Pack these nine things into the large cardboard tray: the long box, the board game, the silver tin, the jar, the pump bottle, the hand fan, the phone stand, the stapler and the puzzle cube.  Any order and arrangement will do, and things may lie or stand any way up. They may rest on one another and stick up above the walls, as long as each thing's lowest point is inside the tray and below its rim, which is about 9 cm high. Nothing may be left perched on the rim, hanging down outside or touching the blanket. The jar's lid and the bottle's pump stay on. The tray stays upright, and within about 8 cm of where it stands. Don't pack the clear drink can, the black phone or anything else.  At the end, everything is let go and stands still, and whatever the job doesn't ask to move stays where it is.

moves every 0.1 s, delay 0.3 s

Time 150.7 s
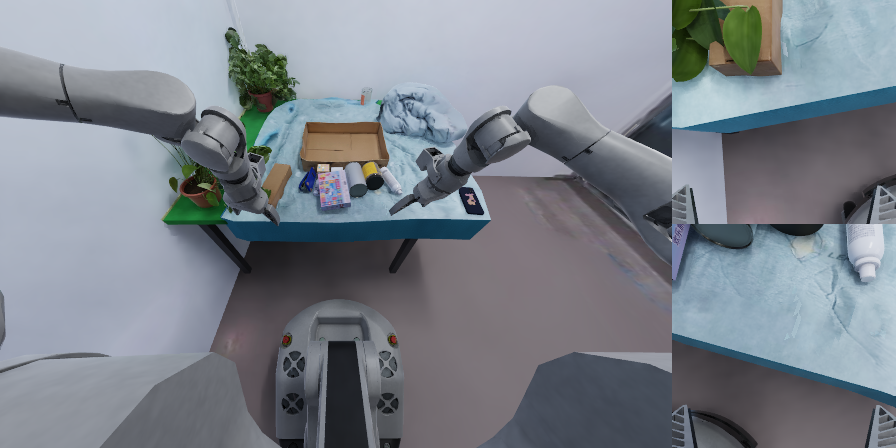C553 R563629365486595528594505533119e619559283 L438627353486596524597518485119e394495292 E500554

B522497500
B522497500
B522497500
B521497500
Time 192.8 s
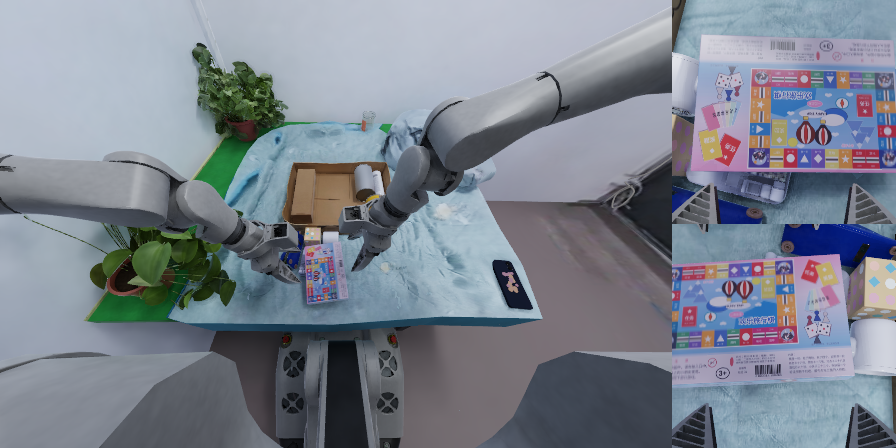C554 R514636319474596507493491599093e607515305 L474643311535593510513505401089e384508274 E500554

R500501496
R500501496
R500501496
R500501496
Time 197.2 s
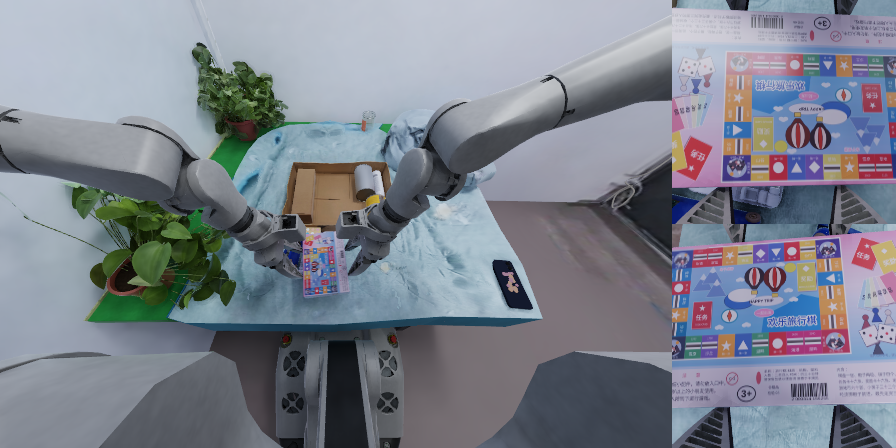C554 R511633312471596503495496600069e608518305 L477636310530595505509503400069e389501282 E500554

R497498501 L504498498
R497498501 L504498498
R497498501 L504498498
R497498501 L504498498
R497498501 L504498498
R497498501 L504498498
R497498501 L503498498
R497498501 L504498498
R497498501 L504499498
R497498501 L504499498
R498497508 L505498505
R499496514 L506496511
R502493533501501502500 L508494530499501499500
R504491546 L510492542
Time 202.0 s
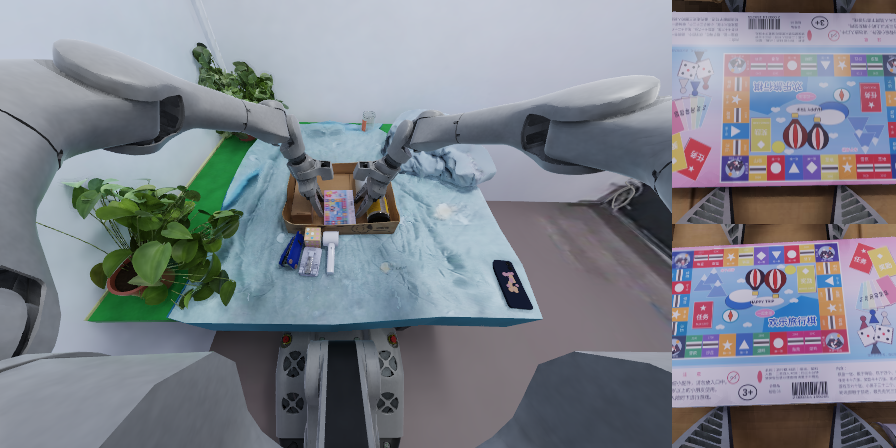C554 R524656382464593501501500600069e591545312 L488657382524597500503499400069e437521320 E500554

R504492502 L498486500
R504479502 L497468500500495500500
R505469501 L497453500499490500500
R505459501500503499500 L495449499500484501500
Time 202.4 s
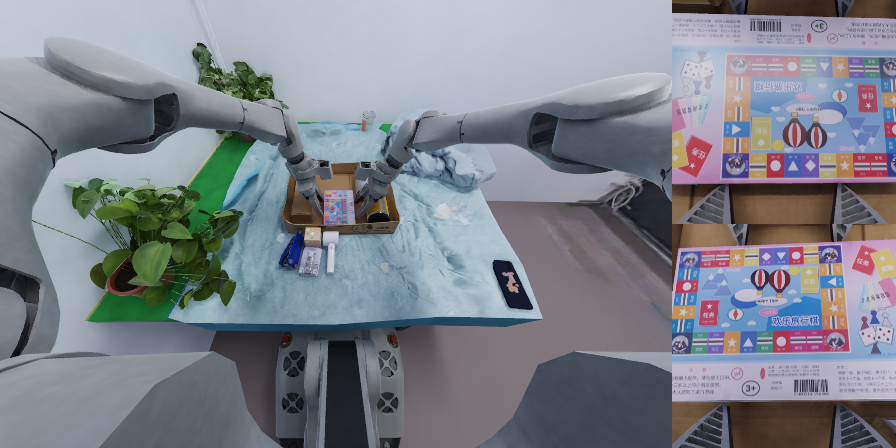C554 R524655381463593501500499600069e593544311 L488655381525597500502499400069e435519319 E500554

R505453501500505498500 L493454496500479501500
R508457496500505498500 L489471488500479501500e471487487
R511464491500504499500e520483490 L485486484500481502500e470499488
R520475479500505499500e530489482 L476501466498478502500
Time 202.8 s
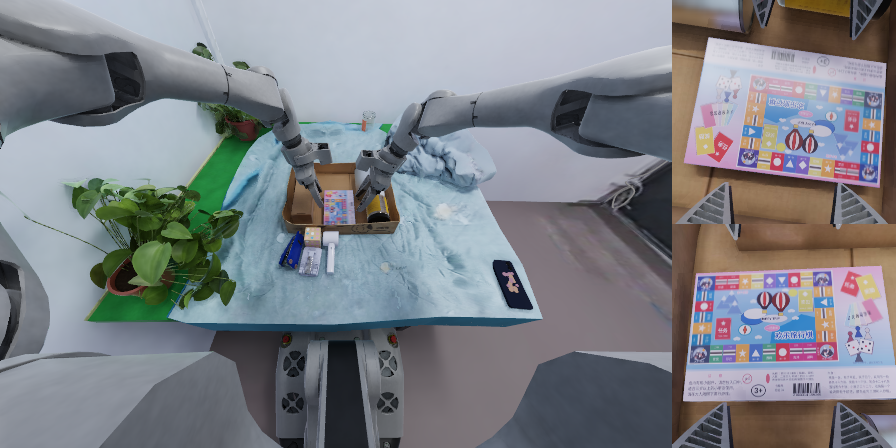C554 R525643381464593501502500600069e597537311 L488639380525597502519498402069e429509317 E500554

R529485468500507498500 L472505455498475502500
R534487462500507498500 L463507444497470502500
R536487458500507498500 L459507436497465502500
R536487457500507498500 L459506436497463502500e452506461
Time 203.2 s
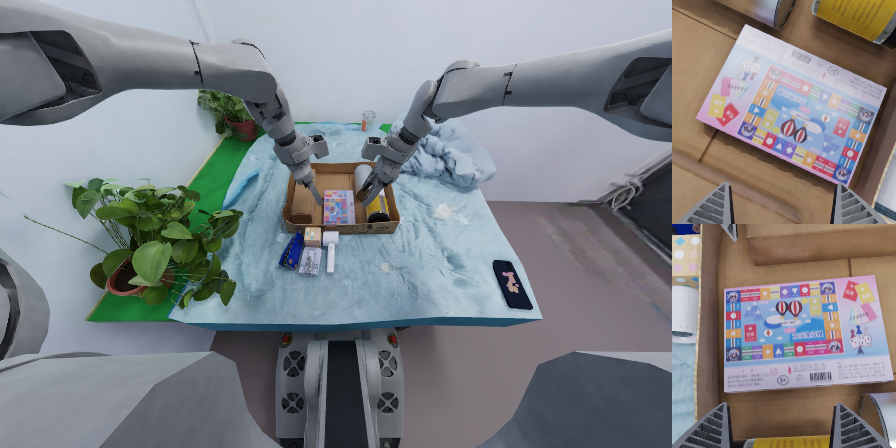C554 R529631373466594502508501600069e605529306 L485632373523597510548498412069e417507311 E500554

R536487457500507498500 L459504436498460502500e454504457
R535487458500508498500 L464504447498464502500e463503462
R534487458500508499500e528508452 L471504459498470502500e473503470
R530489465500506499500e522510456 L480512471500478501500
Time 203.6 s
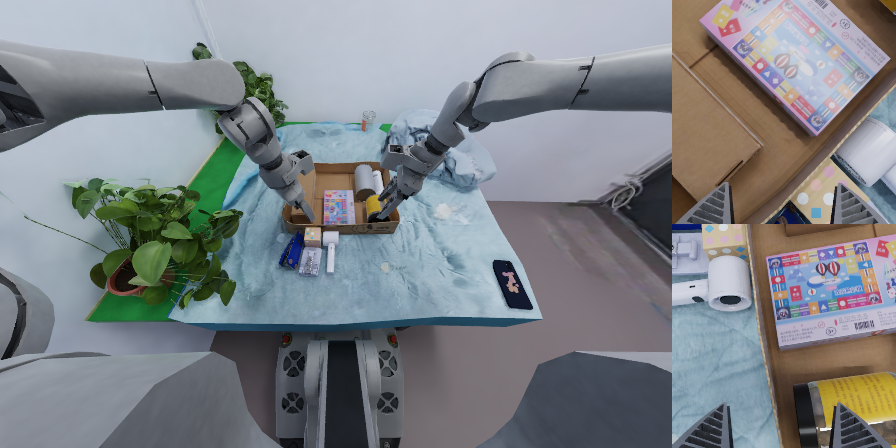C554 R541626356469595504516501599069e620526292 L475635355518597515575496434069e402511302 E500554

R526491471500505499500 L484521473500481500500
R518494481500504499500 L488522474499485500500
R512496489500503499500 L492517483499489500500
R508498496 L496510493500494500500e501497501
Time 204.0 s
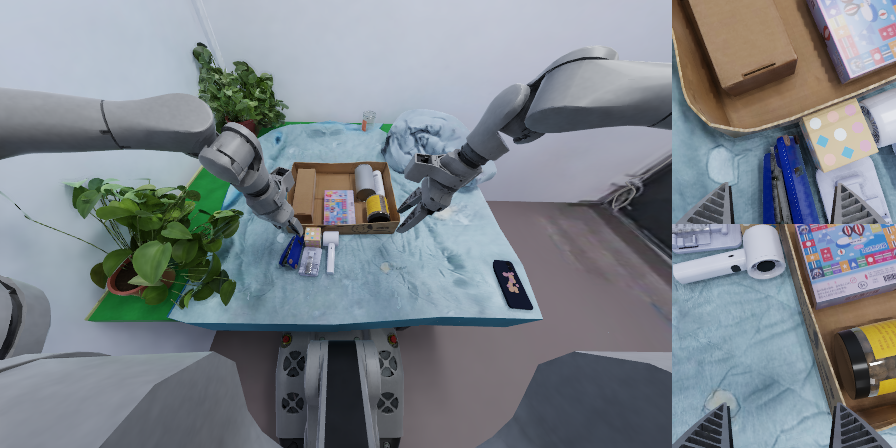C554 R553622339470595506524501597069e629528276 L465639340509598519594498467069e392513291 E500554

R505500499 L498504497e503494503
R504501500 L502494508
R504501500 L501497504
R504501501 L501499502
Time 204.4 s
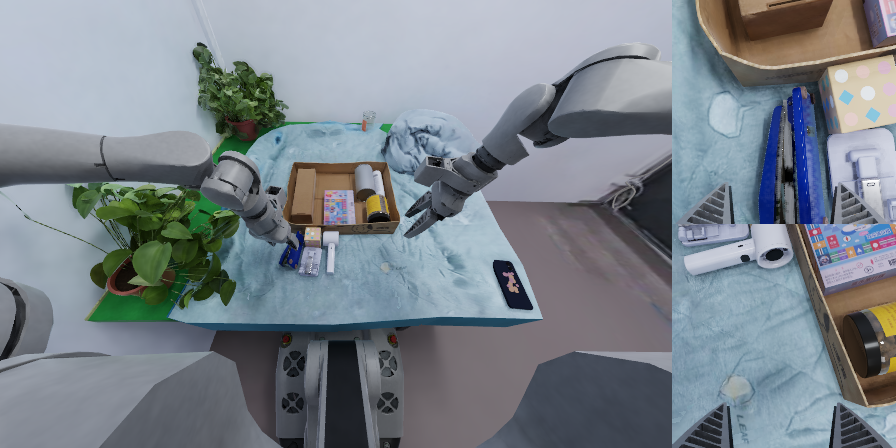C554 R556620335471595507527501596069e632529270 L461646333506598517598497480069e390517289 E500554

R503501501 L501499502
R502501500
hold
hold
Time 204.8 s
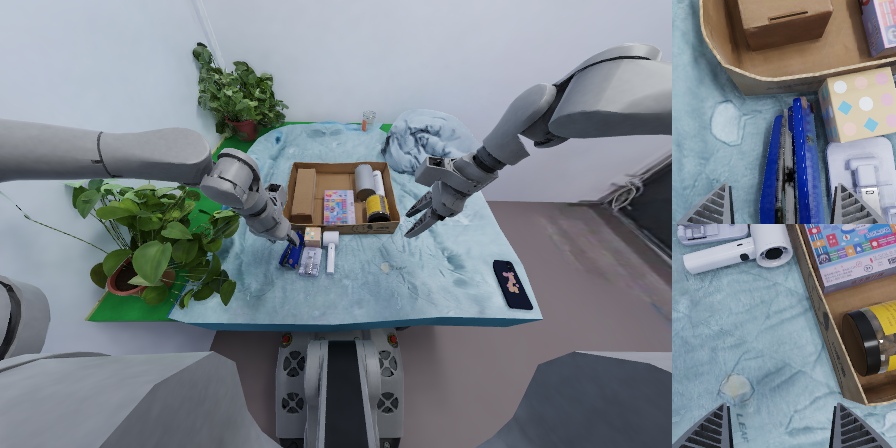C554 R556621335471596507527501596069e632529269 L462645334506598518598497480069e390515289 E500554

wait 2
L501505501
L502509501500498500500
L502520501499497500500
L501528502499497501500e513504518
L500529500e514503519
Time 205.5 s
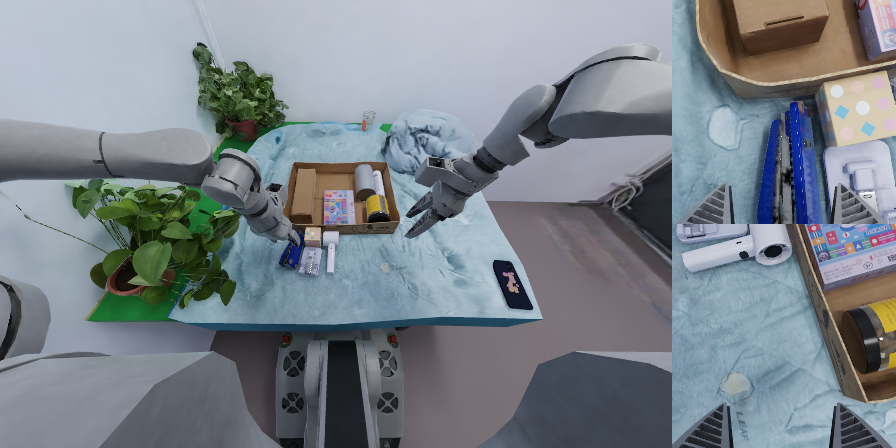C554 R557621335472596507527501596069e632529269 L463645335507598519598497480069e391516290 E500554

L500522506
L499517504
L498515499
L498509499e505498506
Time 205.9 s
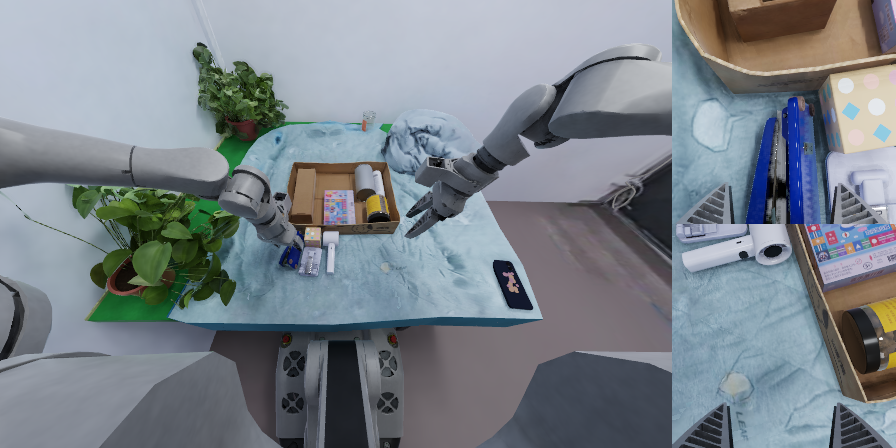C554 R557621335472596507527501596069e632529269 L464654336506598519599497483069e395518295 E500554

L497505498e504496504
L498500503
L498501500
L498501499
